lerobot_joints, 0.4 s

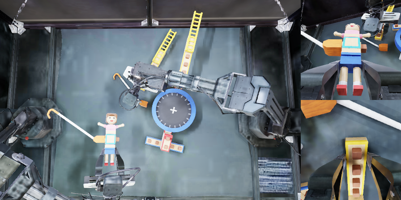R joints -19 39 -21 0 70 -79, 166 26 15, 1 -1 -100, 49 87 0, 31. L joints -38 25 -5 44 117 -117, -94 132 190, 89 11 -43, 0 -97 -25, 30. Camera 0 -7 853, 11 1 -99, 0 -100 -1
{"right_j1.pos": -18.9, "right_j2.pos": 39.2, "right_j3.pos": -20.9, "right_j4.pos": -0.2, "right_j5.pos": 70.4, "right_j6.pos": -78.9, "right_grip.pos": 49, "left_j1.pos": -38.0, "left_j2.pos": 25.0, "left_j3.pos": -5.0, "left_j4.pos": 44.4, "left_j5.pos": 116.8, "left_j6.pos": -116.7, "left_grip.pos": 48}

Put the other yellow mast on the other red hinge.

{"right_j1.pos": -18.6, "right_j2.pos": 38.0, "right_j3.pos": -22.8, "right_j4.pos": -0.4, "right_j5.pos": 73.1, "right_j6.pos": -79.5, "right_grip.pos": 0, "left_j1.pos": -38.0, "left_j2.pos": 25.0, "left_j3.pos": -5.0, "left_j4.pos": 44.4, "left_j5.pos": 116.8, "left_j6.pos": -116.7, "left_grip.pos": 0}
